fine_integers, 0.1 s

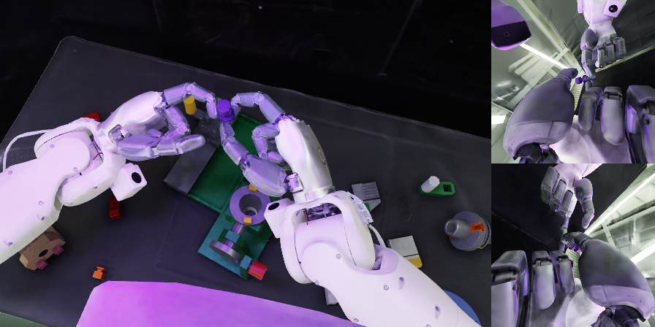R 448 94 307, 21 98 -2, -97 21 -11, 8, tips -39 -85 194, -37 -99 194, -21 -75 99, -2 -79 92, 15 -87 82. L 428 117 309, -18 -96 20, 98 -19 -4, 31, tips -47 77 198, -45 117 198, -20 75 102, 0 77 96, 19 83 84. Camera 187 3 796, 38 9 -92, 24 -97 0
44848,9404,30739,-11218,12432,9632,813,-3950,-8499,19401,-3668,-9878,19381,-2098,-7528,9893,-216,-7882,9250,1473,-8704,8157,42791,11670,30926,11611,10059,-14718,3142,-4673,7708,19756,-4521,11690,19843,-1973,7477,10196,35,7664,9551,1873,8310,8443

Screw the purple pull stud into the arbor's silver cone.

45141,9234,31294,-11699,12863,9201,0,-3949,-8497,19401,-3663,-9868,19374,-2098,-7528,9893,-215,-7882,9250,1471,-8706,8155,42076,12011,30228,12077,10704,-14133,3771,-4732,7602,19792,-4577,11826,19882,-1975,7479,10193,32,7669,9546,1873,8310,8443
